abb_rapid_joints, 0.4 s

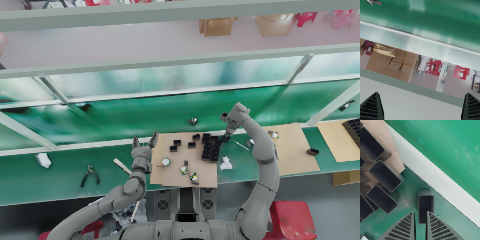R joints 22 -31 -128 -62 62 -61 51, 595 -302 99, 0 0 -100, 71 -70 0, 15. L joints 137 79 -61 -164 59 -1 -70, 475 230 371, 94 0 -35, -10 95 -28, 119. Camera 39 36 1324, 49 0 -87, 0 -100 0
T_ROB_R: MoveAbsJ [22.0,-31.2,-127.9,-62.0,62.4,-60.6,50.9], vmax, fine, tool0;
T_ROB_R: g_MoveTo 15.2;
T_ROB_L: MoveAbsJ [136.6,78.6,-60.8,-163.7,58.9,-1.1,-69.8], vmax, fine, tool0;
T_ROB_L: g_MoveTo 118.8;

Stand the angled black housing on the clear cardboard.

T_ROB_R: MoveAbsJ [15.7,-30.9,-126.1,-59.4,63.5,-58.1,46.6], vmax, fine, tool0;
T_ROB_R: g_MoveTo 16.1;
